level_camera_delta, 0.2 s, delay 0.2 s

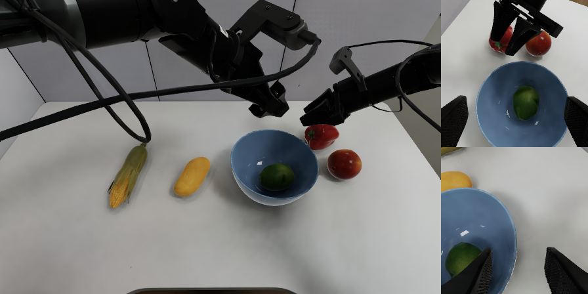R 203 371 417, -72 67 20, 44 21 88, 43. L 78 250 335, 64 71 29, 43 -1 -90, 84. Camera 533, 0 76 65, 100 0 0

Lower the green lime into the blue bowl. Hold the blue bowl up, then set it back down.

R502496498500499499501 L500500500500500500501
